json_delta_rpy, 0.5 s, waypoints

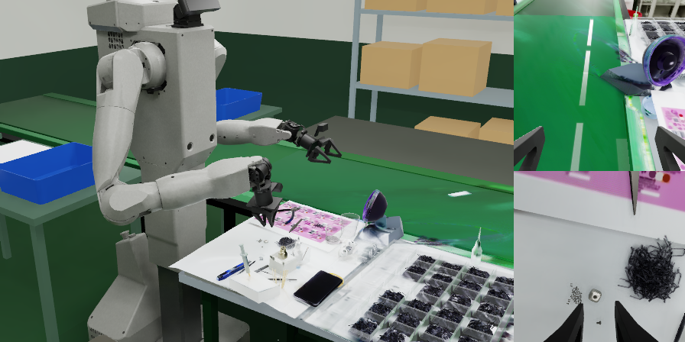R 422 -7 66, 1 25 -97, 99 13 4, 25. L 428 439 173, 94 0 -35, 0 -100 -2, 89. Camera 1367 -1445 880, -53 77 -34, 82 57 0

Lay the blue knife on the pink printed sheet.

{"right": {"position": {"x": 16.2, "y": -194.5, "z": -3.5}, "rotation": {"roll": 0.6, "pitch": -1.7, "yaw": -13.2}, "grip": 0.29}, "left": {"position": {"x": -0.1, "y": 0.1, "z": 0.1}, "rotation": {"roll": 0.0, "pitch": 0.0, "yaw": 0.1}}}
